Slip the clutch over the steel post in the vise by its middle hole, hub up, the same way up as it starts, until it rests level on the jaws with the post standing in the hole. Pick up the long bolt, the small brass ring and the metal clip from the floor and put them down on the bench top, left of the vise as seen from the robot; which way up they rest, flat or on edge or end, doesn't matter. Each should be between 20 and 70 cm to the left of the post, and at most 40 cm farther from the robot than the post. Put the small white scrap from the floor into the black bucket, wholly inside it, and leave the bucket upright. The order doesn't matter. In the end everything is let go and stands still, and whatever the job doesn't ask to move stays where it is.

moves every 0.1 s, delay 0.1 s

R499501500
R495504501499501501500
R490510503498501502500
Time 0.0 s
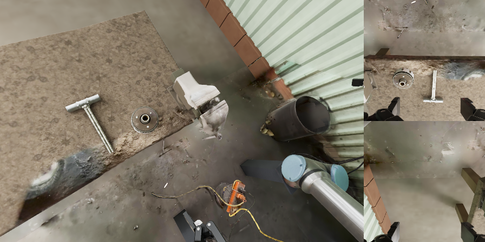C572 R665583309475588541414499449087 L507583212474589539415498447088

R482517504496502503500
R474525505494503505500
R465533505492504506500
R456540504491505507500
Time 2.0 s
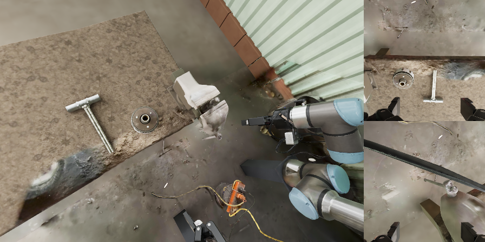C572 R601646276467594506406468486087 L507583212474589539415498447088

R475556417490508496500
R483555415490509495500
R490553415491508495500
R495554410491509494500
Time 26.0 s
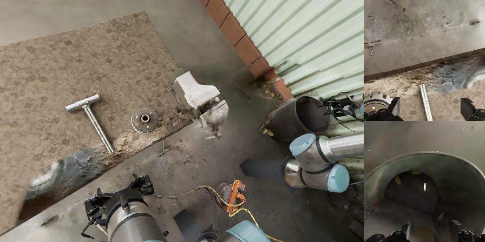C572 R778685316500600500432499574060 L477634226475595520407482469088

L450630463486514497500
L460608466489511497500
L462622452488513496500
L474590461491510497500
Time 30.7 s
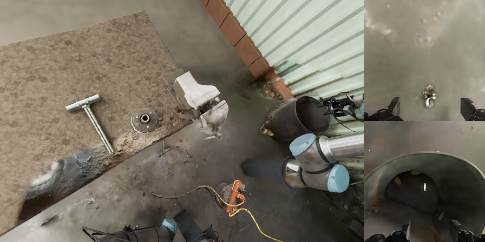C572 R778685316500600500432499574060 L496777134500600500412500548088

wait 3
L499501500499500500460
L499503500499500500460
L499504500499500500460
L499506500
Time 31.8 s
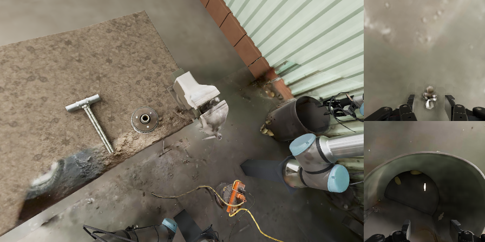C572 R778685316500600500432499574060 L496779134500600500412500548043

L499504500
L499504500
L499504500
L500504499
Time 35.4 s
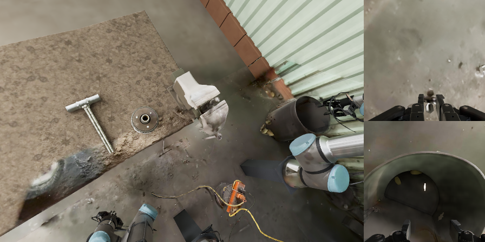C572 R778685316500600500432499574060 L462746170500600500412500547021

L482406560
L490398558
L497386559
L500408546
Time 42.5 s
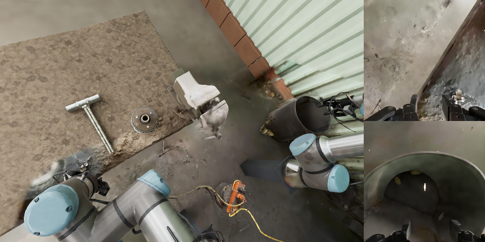C572 R778685316500600500432499574060 L460668221496600506409494541040

L553493454506494503500
L537497468504496502500
L522500481502498501500
L512501490
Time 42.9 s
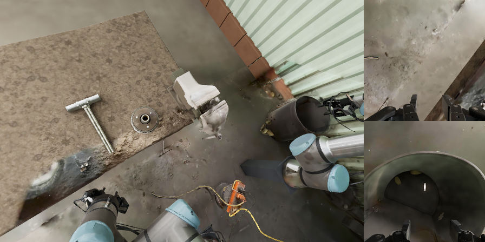C572 R778685316500600500432499574060 L471666211493599510408490537040

L507501495
L504501498
L502501499
hold
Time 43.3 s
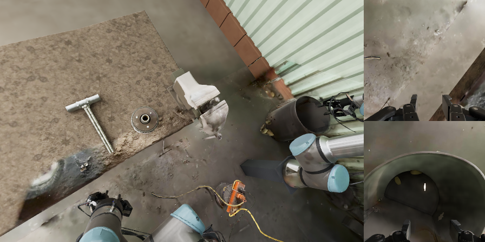C572 R778685316500600500432499574060 L473666209492599510407489536040

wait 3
L501505503
L504519508500499500500
L509539514500497499500
L516563520500496498500
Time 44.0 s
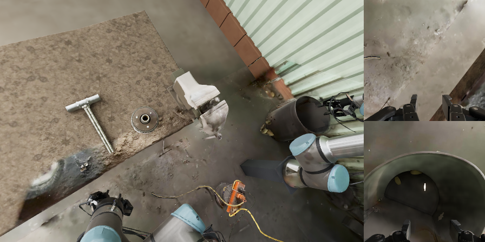C572 R778685316500600500432499574060 L474669210493599510407489536040

L525584522500495498500
L534601521500494497500
L544611516500493497500
L551613508499492496500
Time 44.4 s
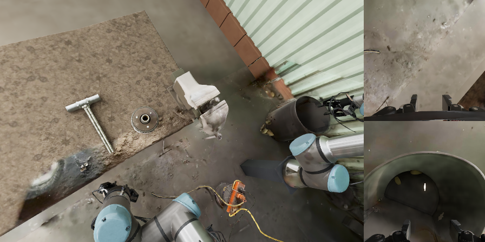C572 R778685316500600500432499574060 L479686215494599510406491532040

L556608499499492496500
L557598491499492497500
L553584485499493497500
L546567483499494498500
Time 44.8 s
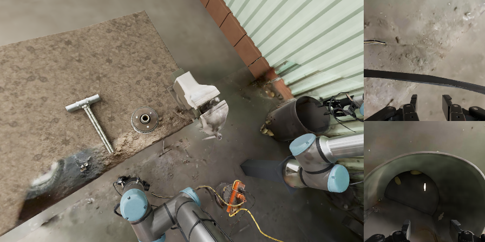C572 R778685316500600500432499574060 L491712216496599509404494526040

L535548484499496498500
L523530488500497499500
L513517493
L507509496
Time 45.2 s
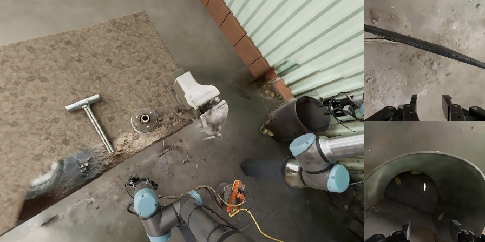C572 R778685316500600500432499574060 L501725212497600509403495522040

L503505498
L502502499
L501501499
hold
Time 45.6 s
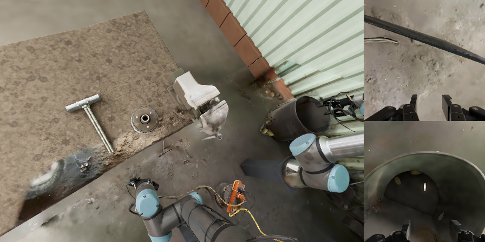C572 R778685316500600500432499574060 L501727212497600509403495522040

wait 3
L501505508
L506517527501498500500
L515536555502497499500
L528559584503494499500
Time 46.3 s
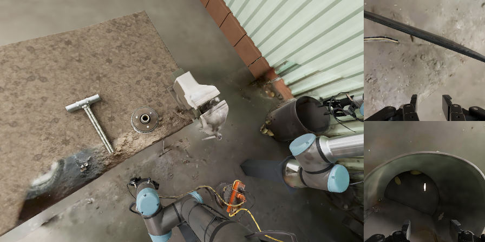C572 R778685316500600500432499574060 L502728214497600509402495521040

L545582605505493498500
L541570587504494498500
L555584589505493497500
L566593583505493497500
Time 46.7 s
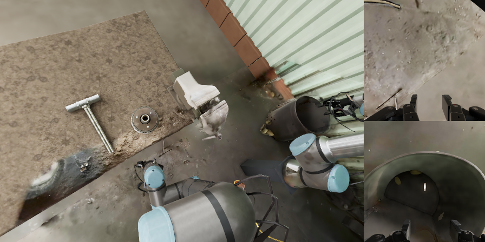C572 R778685316500600500432499574060 L510744235498599512401496516040

L555575564504494497500
L562580558504494497500
L560575547503495497500
L552564536503495497500
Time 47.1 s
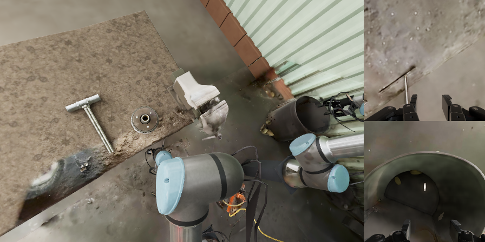C572 R778685316500600500432499574060 L526765253500599516401498510040

L538547525502497498500
L524529515
L513515508
L506507504
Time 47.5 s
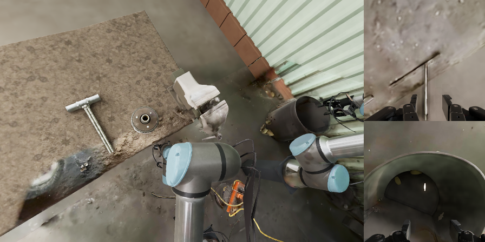C572 R778685316500600500432499574060 L534776259501599517400500508040

L503503502
L501501502
hold
hold
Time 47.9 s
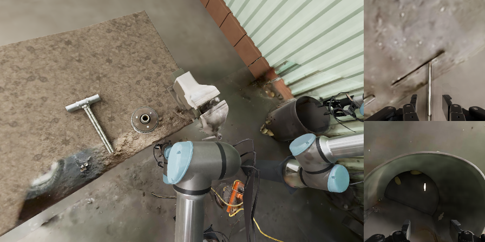C572 R778685316500600500432499574060 L535777260501599517400500508040

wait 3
L500502499
L500503499
L500505499
L499506499
L499506500
L499506500
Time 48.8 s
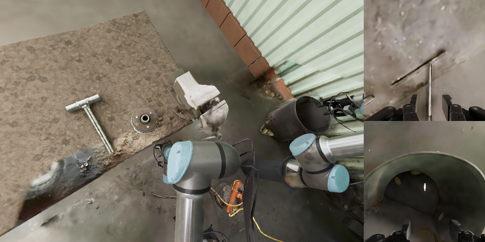C572 R778685316500600500432499574060 L535778260501598517400500508040

L499505500
L499505500
L500505500
L500505500
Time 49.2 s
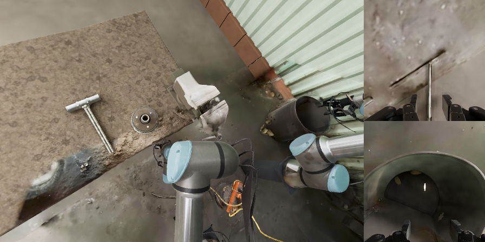C572 R778685316500600500432499574060 L535779260501598517400500508040

L500505499
L500504499
L499504499
L499504500
